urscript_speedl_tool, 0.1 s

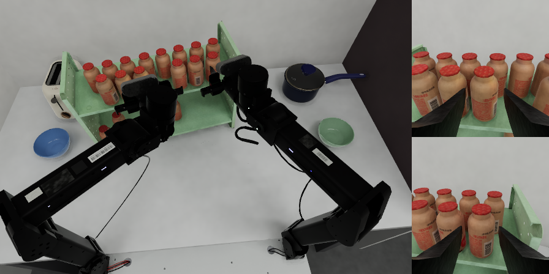R 28 484 545, -41 14 90, 91 1 41, 44. L -175 482 487, -36 13 92, 93 1 37, 44. Camera 843, -2 84 54, 100 2 0

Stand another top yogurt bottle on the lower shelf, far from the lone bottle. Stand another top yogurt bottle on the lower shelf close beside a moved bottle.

speedl(in_tool([0.003, 0.001, 0.001, 0.00, 0.00, 0.00]), a=5) # right
rq_move(131) # right
speedl(in_tool([0.000, 0.000, 0.000, 0.00, 0.00, 0.00]), a=5) # left
rq_move(130) # left
